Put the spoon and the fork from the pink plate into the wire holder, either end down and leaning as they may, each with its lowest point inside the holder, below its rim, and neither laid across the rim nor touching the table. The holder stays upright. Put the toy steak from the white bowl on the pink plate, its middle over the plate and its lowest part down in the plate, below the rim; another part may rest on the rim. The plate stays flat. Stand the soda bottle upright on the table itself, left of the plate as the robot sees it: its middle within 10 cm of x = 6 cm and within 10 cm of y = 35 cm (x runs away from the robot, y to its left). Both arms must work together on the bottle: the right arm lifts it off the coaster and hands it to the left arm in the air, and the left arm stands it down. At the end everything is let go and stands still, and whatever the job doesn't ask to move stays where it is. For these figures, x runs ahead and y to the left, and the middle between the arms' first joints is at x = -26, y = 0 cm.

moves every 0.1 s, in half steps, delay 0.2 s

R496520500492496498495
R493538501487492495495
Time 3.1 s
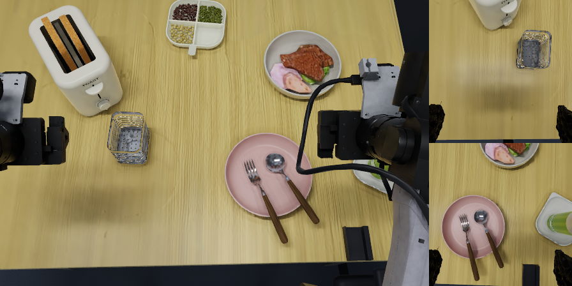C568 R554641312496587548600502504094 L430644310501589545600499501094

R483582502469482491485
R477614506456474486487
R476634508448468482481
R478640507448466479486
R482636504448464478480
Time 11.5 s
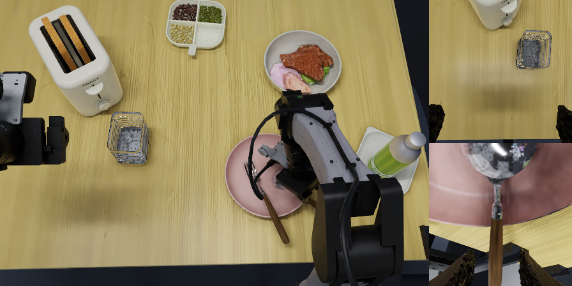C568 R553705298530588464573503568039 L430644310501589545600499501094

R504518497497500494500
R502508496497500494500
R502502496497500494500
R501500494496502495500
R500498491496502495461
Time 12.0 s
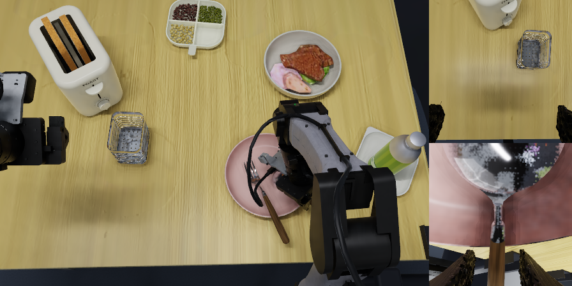C568 R554710298532588464573502569039 L430644310501589545600499501094

R501498489494502495461
R501498489494500495484
R501498489493500496489
R501498489495500497489
R501498489494500499489
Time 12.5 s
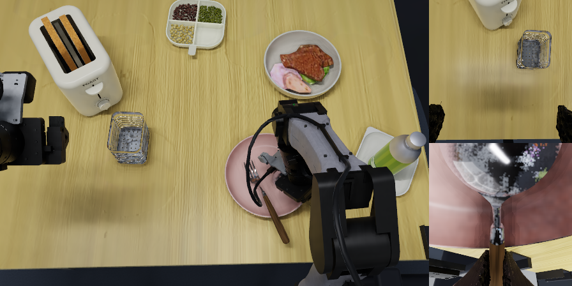C568 R554710298533588465573500568012 L430644310501589545600499501094

R500498491
R500498491
R502498492
R502498492
R501498494
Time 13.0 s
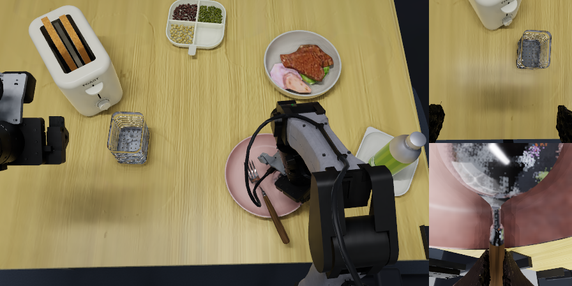C568 R554710298534587464573500568012 L430644310501589545600499501094

R500498496
hold
hold
hold
hold
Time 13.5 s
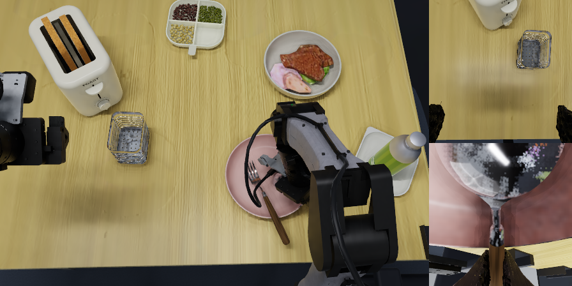C568 R554710297534586462573501568012 L430644310501589545600499501094

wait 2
R495482504503498506490
R492466507506496510490
R482432513513494523490
R471400521523492534490
R457392527531490545490
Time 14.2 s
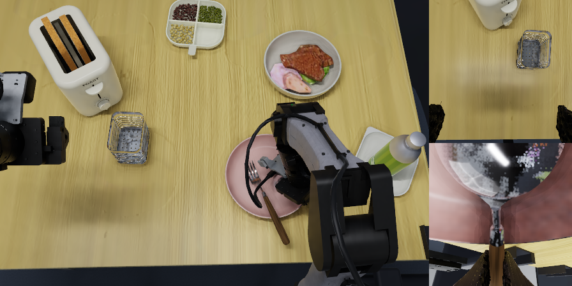C568 R554708296534585460571505570012 L430644310501589545600499501094

R444404521529486549490
R431432511525484551490
R424448512524484553490
R418452518528484555490
R416450524531484557490
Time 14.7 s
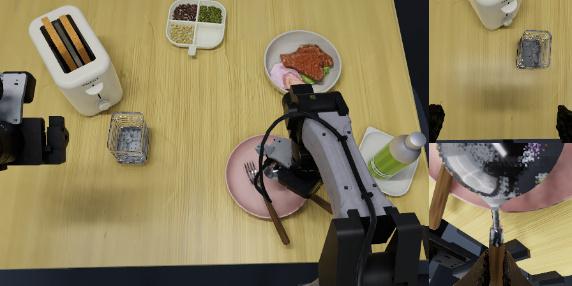C568 R546694298513596474564512576012 L430644310501589545600499501094

R411448528536484557490
R409446532538484558490
R407446535541484560490
R405446539543484561490
R401446543545484562490
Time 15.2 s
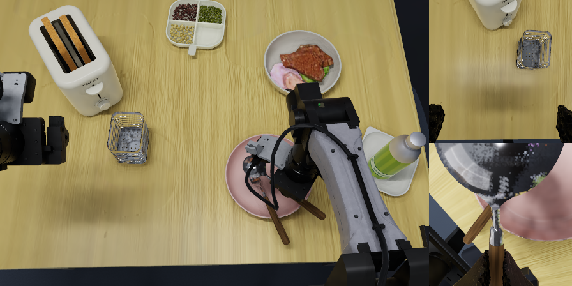C568 R534688298487598483553521582012 L430644310501589545600499501094

R398446544545482562490
R396446545545482562490
R392444547545482562490
R387440552546482562490
R385436553546484562490
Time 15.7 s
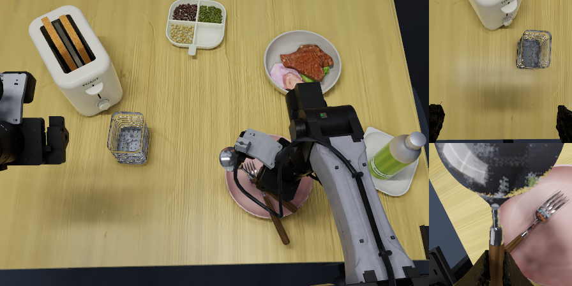C568 R520682300460592493540524589012 L430644310501589545600499501094

R407440549540488553490
R407436549539490550490
R401432552540490553490
R404434549538490549490
R401430552537492551490
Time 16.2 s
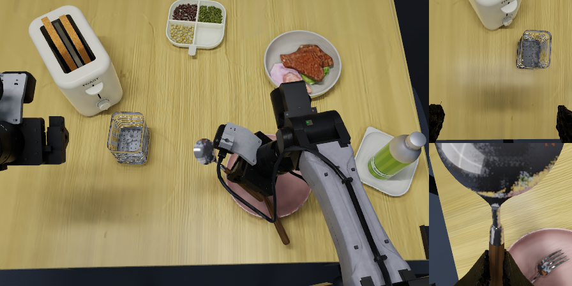C568 R506679304441581499527521594012 L430644310501589545600499501094

R396428556535492550490
R390428555534492552490
R386430558531492550490
R389434562530492547490
R388432563528492546490
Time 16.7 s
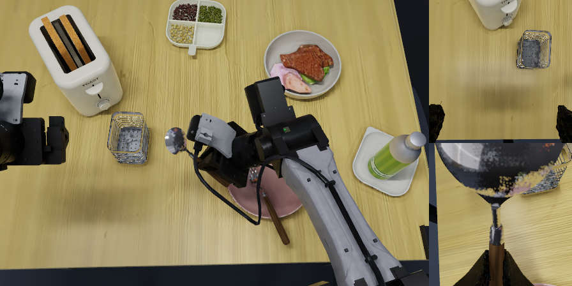C568 R490673309427568504519514597012 L430644310501589545600499501094

R413432554526494541490
R412424556527494539490
R406416559529494540490
R390412564531492541490
R409412554530492538490
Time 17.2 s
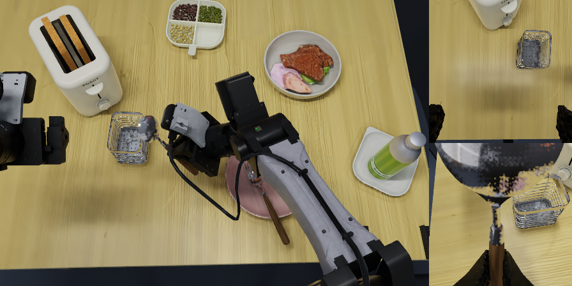C568 R478674314421561504516514598012 L430644310501589545600499501094

R410408557528492537490
R406404559528494537490
R393404564528492537490
R412412547525492534490
R414416548526494532490
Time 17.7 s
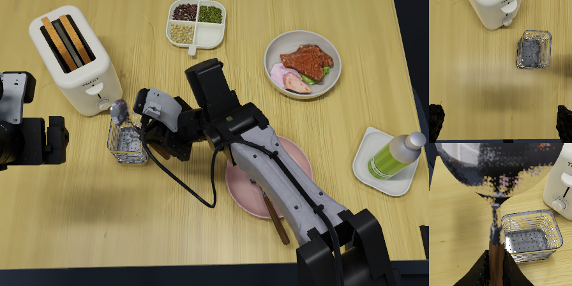C568 R463671322416554505513511599012 L430644310501589545600499501094

R411418553525494531490
R402418559527494530490
R411440553525496529490
R427460545525498526490
R449480537524500524490
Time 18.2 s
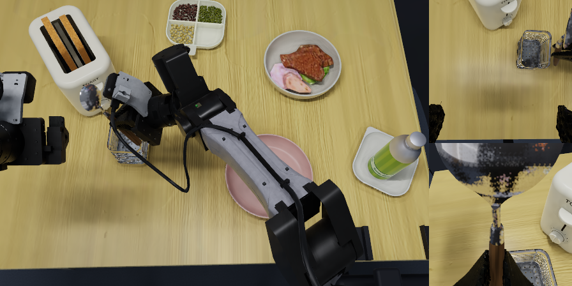C568 R449670328413549503509510599012 L430644310501589545600499501094

R462488534524500524490
R475502526524500524490
R484522519522498523490
R485512517521498520490
R484504519523498521490
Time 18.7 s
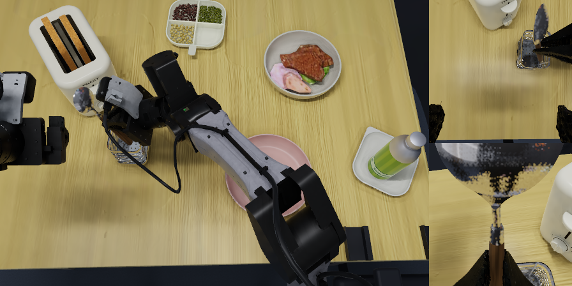C568 R447680329413548504510510599012 L430644310501589545600499501094

R483488520526498525490
R485486519526498525490
R485488519524498524490
R484482519522498523490
R483470520522498523490
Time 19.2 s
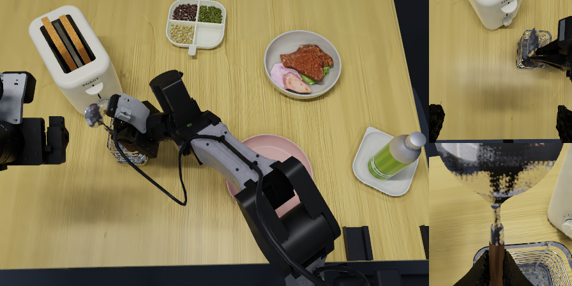C568 R448691328413548504510510599012 L430644310501589545600499501094

R482464522522498523490
R482464522520498522490
R485468519519496519490
R486472518518498518490
R489478517518496518490
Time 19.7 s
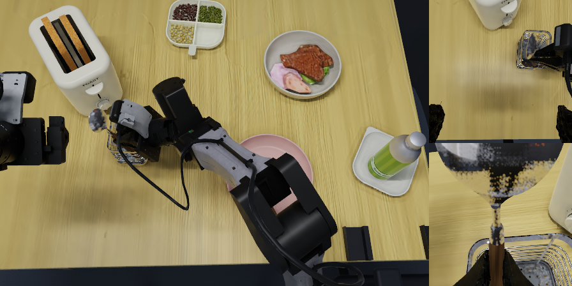C568 R448694328412547505510507599012 L430644310501589545600499501094

R490480515516498517490
R490480515514496516490
R491480513512498515490
R491480513512498515490
R492480511511498514490
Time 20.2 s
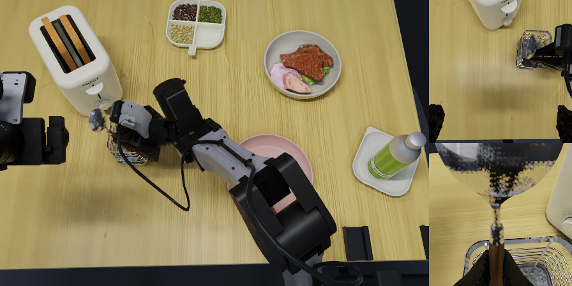C568 R447693328411545506509505599012 L430644310501589545600499501094

R492480511511498514490
R492480511510498512490
R493482510508498511490
R494482508507498508490
R495484506507498508490
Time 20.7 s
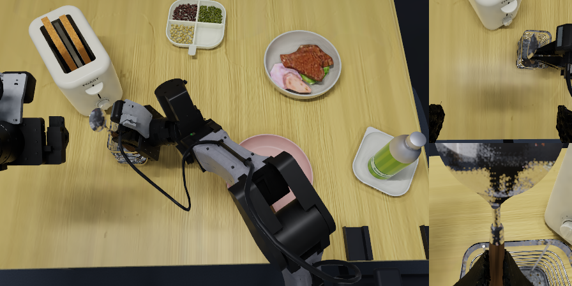C568 R447693329410542506509504600012 L430644310501589545600499501094

R495484504506498505490
R494486503504498505490
R496486503
R496486503
R496486503
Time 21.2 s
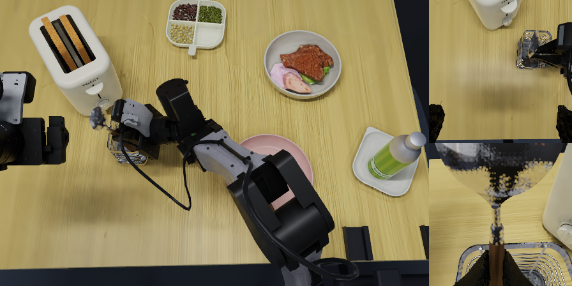C568 R447693330409540506508503600012 L430644310501589545600499501094

R496488503
R496488503
R496490503
R498490504
R496490503
R498490504
R498490504
R498490504
R498492504
R499494502
hold
